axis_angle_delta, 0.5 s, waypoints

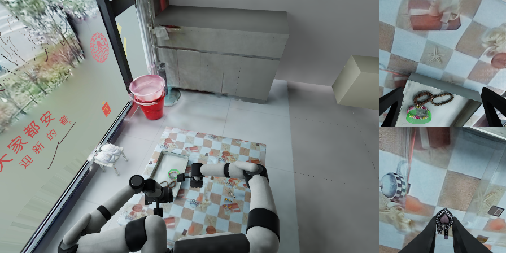R 411 -3 74, 1 4 -100, 99 -10 1, 19. L 309 196 148, 2 4 -100, -2 100 4, 90. Camera -87 42 1148, 67 -3 -74, -9 -100 -3

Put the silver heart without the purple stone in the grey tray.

right position: 3.6 10.9 0.1; rotation: -0.07 0.00 1.00 22.0; gripper: 0.0
left gripper: 8.9
